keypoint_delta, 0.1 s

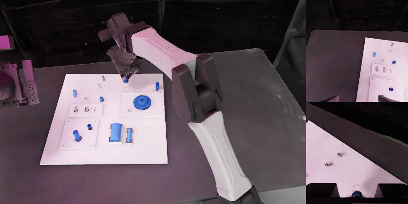R -92 632 629, -29 85 43, 82 0 57, 17. L -330 487 402, -14 67 73, 98 1 19, 74. Camera 706, 1 77 63, 100 -1 0

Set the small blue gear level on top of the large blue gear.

R530472461520504505492504485 L500500500496499499505500501
